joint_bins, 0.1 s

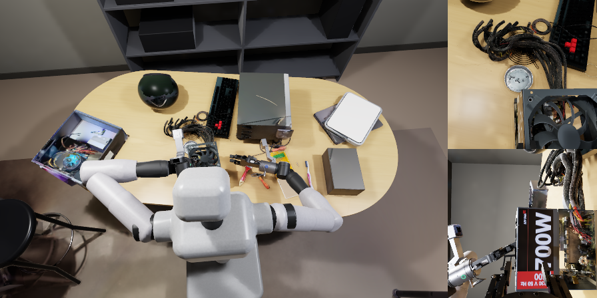R joints 0 53 -29 -91 114 45 32, 367 -98 151, 30 95 1, 0 1 -100, 43. L joints -91 47 104 -133 -143 -9 78, 362 117 180, 49 -2 -87, 10 -99 8, 9. Camera -177 -42 1332, 46 -1 -89, -7 -100 -2

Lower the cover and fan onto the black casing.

128 128 128 128 128 128 128 158 128 129 129 128 128 129 127 0
